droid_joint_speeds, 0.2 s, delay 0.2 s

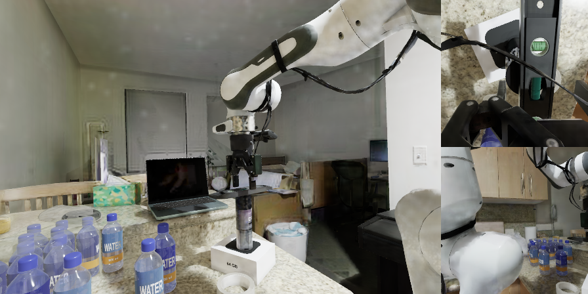R joints 23 -17 -35 -123 -10 107 -85, 457 -124 263, -3 0 -100, -98 19 3, 76. Camera 34 399 386, 71 -71 1, -71 -71 -3

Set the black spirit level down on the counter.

[0.00, 0.00, 0.00, 0.00, 0.00, 0.01, -0.01, 0.14]
